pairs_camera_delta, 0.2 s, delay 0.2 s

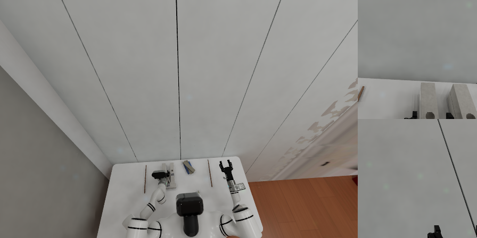R 353 332 1228, -19 -89 42, 95 -7 30, 62. L -122 443 1335, -3 -10 99, 100 -6 3, 52. Camera 1355, -2 -66 -75

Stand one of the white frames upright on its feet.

L: position x=+0 y=-1 z=+11 rotation rx=+1.2 ry=-0.3 rz=+0.0 grip=-5
